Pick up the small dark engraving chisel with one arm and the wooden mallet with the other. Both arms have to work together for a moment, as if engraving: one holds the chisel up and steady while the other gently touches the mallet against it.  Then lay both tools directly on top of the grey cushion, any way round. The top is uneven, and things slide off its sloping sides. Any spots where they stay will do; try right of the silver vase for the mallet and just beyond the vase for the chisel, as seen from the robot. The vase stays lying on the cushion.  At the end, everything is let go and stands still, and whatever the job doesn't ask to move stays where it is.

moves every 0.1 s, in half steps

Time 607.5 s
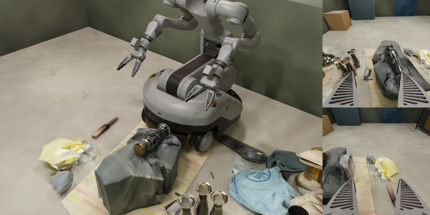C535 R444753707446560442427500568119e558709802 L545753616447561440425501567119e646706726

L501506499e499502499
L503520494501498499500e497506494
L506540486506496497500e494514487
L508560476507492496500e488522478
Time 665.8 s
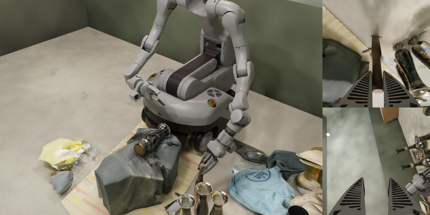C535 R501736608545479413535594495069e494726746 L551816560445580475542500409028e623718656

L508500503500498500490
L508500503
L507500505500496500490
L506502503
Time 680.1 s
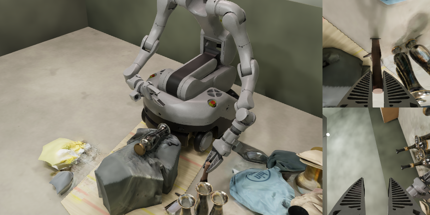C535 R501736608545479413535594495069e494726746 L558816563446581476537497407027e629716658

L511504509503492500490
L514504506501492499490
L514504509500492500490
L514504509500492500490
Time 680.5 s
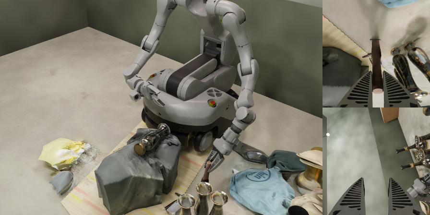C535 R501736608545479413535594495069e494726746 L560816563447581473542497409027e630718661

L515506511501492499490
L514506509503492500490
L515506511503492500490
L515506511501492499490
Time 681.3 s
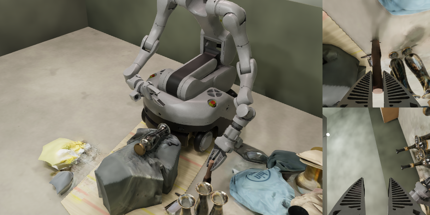C535 R501736608545479413535594495069e494726746 L564816566450580468552498414027e631721669

L519506509500490497490
L519506509500490497490
L519506512501492499490
L519506509501492499490
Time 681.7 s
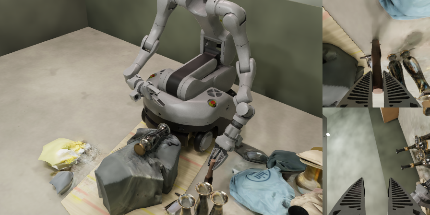C535 R501736608545479413535594495070e494726746 L566816567452580465557498418027e631722673

L519506509500490497490
L518504511500490497490
L521506514501490499490
L522506512501490499490
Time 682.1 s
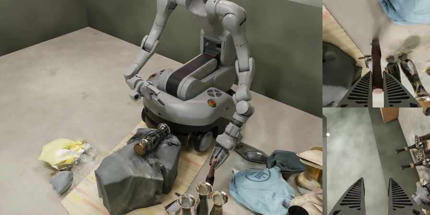C535 R501736608545479413535594495070e494726746 L568816569454580462562498421027e630723677

L519506512500490497490
L519506512500488497490e486512529
L521506514501488499490e484512530
L516506515501490499490
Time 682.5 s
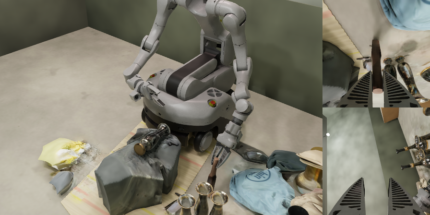C535 R501736608545479413535594495070e494726746 L570817571457580459567498426027e628725683

L516504515501490499490
L521504514500488497490
L519506515500488497490
L519506515501488499490
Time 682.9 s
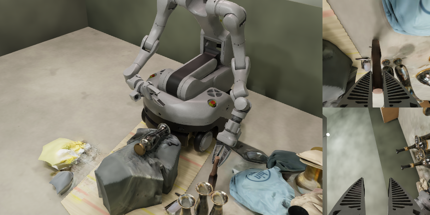C535 R501736608545479413535594495070e494726746 L572816573460580456573498431027e627726687

L515506511501494499490
L515504511500494497490
L518504511500492497490
L516504512501492499490
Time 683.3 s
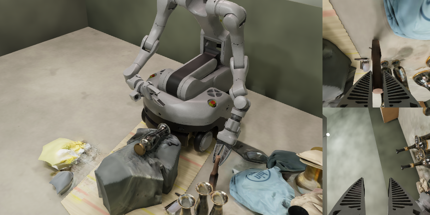C535 R501736608545479413535594495070e494726746 L574817574462580454576498435027e626727691

L515506511501492499490
L517504509500492497490
L517504509500494497490
L515504508500494497490
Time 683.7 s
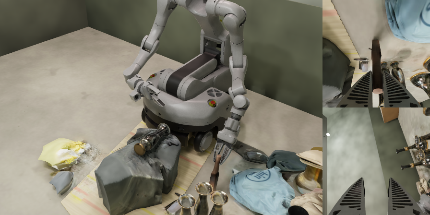C535 R501736608545479413535594495070e494726746 L575817576464580452579498438027e624727693

L515506508500494497490e482506516
L515504511501494499490e482506516
L507502510501494499490
L508502509501494499490
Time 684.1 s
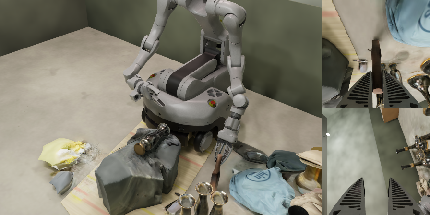C535 R501736608545479413535594495070e494726746 L576817577466581451581498441027e622728696

L510502508501494499490
L512502508501494499490
L514504509500494497490
L515504511500492497490
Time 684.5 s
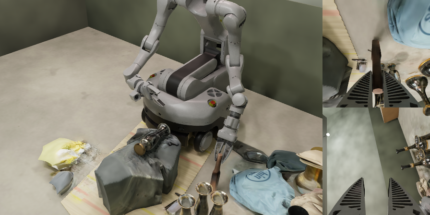C535 R501736608545479413535594495070e494726746 L577817578468581450583499444027e620728698

L512504510
L511504506
L513504502
L511504501
L510504502
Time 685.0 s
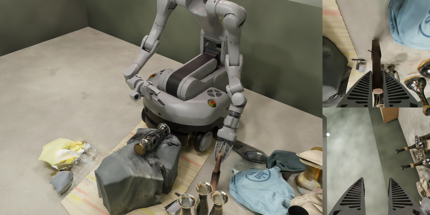C535 R501736608545479413535594495070e494726746 L577817579469581450584499446027e619729699

L511504503
L507504502
L504502502
L504502502
L504502502
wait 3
L501492499
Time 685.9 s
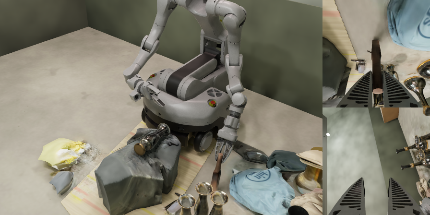C535 R501736608545479413535594495070e494726746 L578817579470581450584498446027e619729699

L499482499
L483480491499504501490
L471486483499508501490
L467490479499510501490
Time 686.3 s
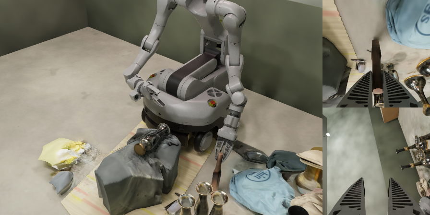C535 R501736608545479413535594495070e494726746 L577815578470581451583497444027e620729697

L466490477500508503490
L466490477500508503490
L474490483500506503490
L475492485499506501490
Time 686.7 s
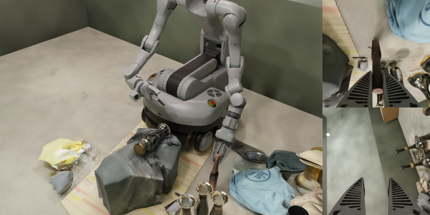C535 R501736608545479413535594495070e494726746 L573814574467581452581497441027e620729692

L471496483499506501490
L466494477500508503490
L464492476497508503490
L463492474497508503490
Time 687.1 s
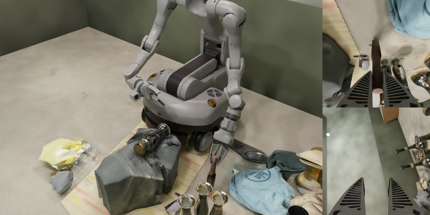C535 R501736608545479413535594495070e494726746 L569814571465581453578498438027e619729688

L471494480499508501490
L471492480499508501490
L468492480497508503490
L467492479498508504490
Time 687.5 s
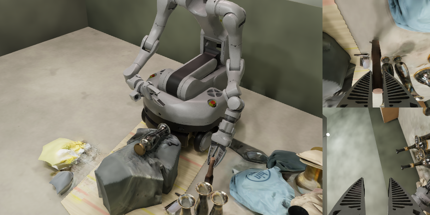C535 R501736608545479413535594495070e494726746 L565815568464581454576497435027e619729684

L470494482500506503490
L468492483498506504490
L471492483498506504490
L472492487500506503490
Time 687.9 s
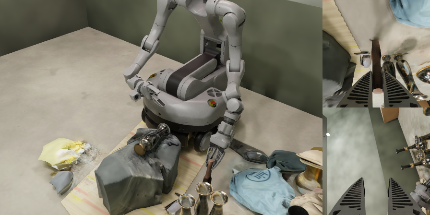C535 R501736608545479413535594495070e494726746 L562815565462581455574497433027e618728680

L475492490
L479494492
L479496492500504503490
L478496490498504504490
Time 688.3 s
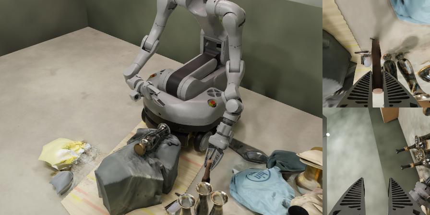C535 R501736608545479413535594495070e494726746 L561815564462581456573497431027e617728678

L478494490498504504490
L476494492
L476494492498504504490
L476494492498506504490e505496485
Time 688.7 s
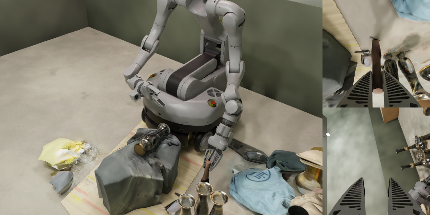C535 R501736608545479413535594495070e494726746 L559816563460581457572498430027e617728676

L478494490e505496485
L482494489
L482492492
L480494493
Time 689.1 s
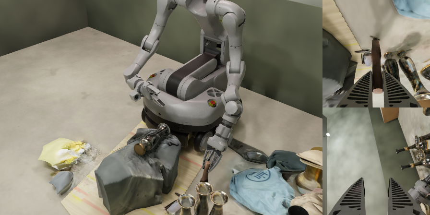C535 R501736608545479413535594495070e494726746 L558816562460581457571497430027e617728674

L480496493500504503490
L479498495
L479496495
L482498498
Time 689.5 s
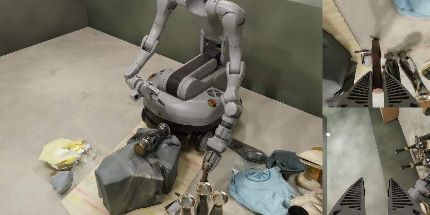C535 R501736608545479413535594495070e494726746 L558817561460581457570497429027e617727673

L483496496
L485498498
L486498499
L487498501
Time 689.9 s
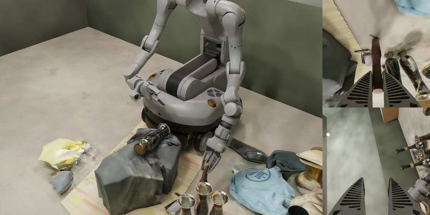C535 R501736608545479413535594495070e494726746 L557817561460581457570497429027e617727673

L490498501
L490498501
L490498501
L490498501
L491498502
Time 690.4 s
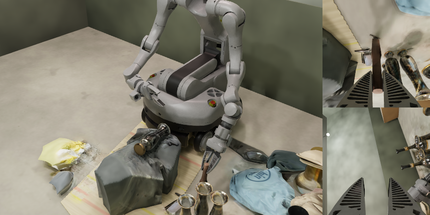C535 R501736608545479413535594495070e494726746 L556817561459581457570498429027e617727673

L491498502
L496498501
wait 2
L499500501
L501500501
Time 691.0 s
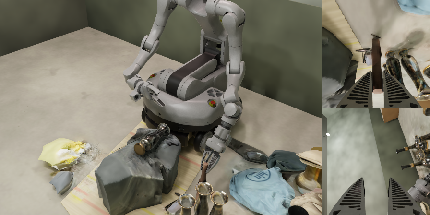C535 R501736608545479413535594495070e494726746 L556817561458580458570498428027e617727673

L504500502
L506502503
L507502502
L508502503
L510502505
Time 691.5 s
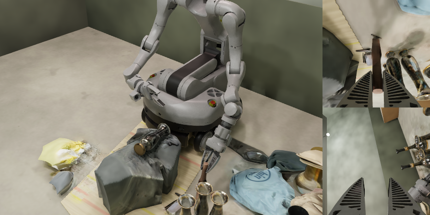C535 R501736608545479413535594495070e494726746 L556817562458580457570498428027e617727674

L511502506
L513502505
L513504505
L513504505
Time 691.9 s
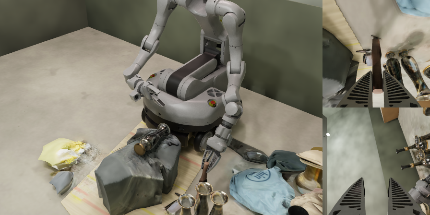C535 R501736608545479413535594495070e494726746 L557817563458580457570498428027e618727675

L514504506
L515504508
L515504508
L515504508
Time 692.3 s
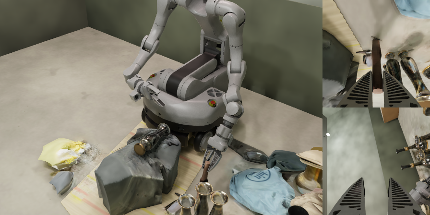C535 R501736608545479413535594495070e494726746 L558817564458580457570498428027e619727676

L515502508
L515502508
L515502508
L515504508
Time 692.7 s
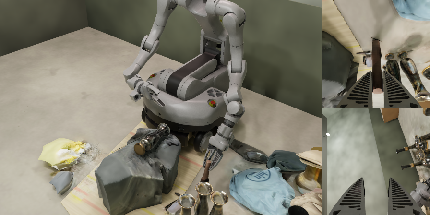C535 R501736608545479413535594495070e494726746 L560817565458580457570498428027e620727678

L515504508
L517504509
L517504509
L517504509
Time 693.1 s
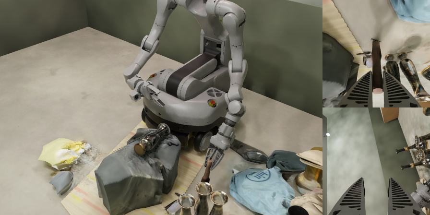C535 R501736608545479413535594495070e494726746 L562817567458580457570498428027e621727679

L517504509
L517504509
L517504509
L517504509
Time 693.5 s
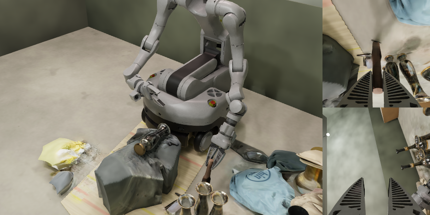C535 R501736608545479413535594495070e494726746 L563817568458580457570498428027e622727681

L517504509
L517504509
L518504511
L518504511
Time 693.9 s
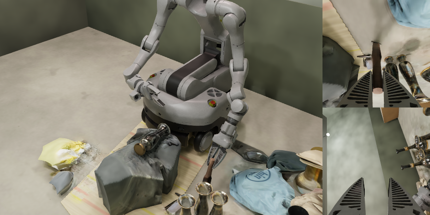C535 R501736608545479413535594495070e494726746 L565817570458580457570498428027e624727683

L518504511
L517502509
L517502509
L517502509
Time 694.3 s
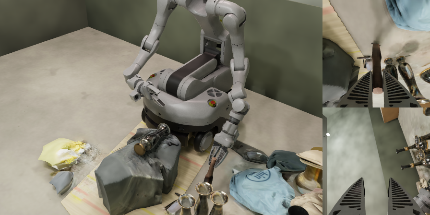C535 R501736608545479413535594495070e494726746 L568817572458580458570498428027e625727685

L517502509
L517502509
L515500508
L514500509
